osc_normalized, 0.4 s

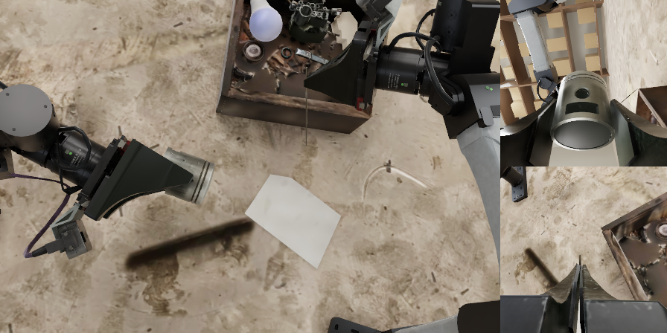R 331 -101 263, 1 91 -42, 90 -19 -39, 1. L 126 29 276, -17 -98 -6, 13 3 -99, 57. Camera 11 3 866, 27 -9 -96, 30 -94 17

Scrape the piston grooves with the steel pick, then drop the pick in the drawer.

[0.285, -0.060, -0.011, -0.086, -0.311, 0.059, 1.00, 0.000, 0.000, 0.000, 0.000, 0.000, 0.000, 0.64]
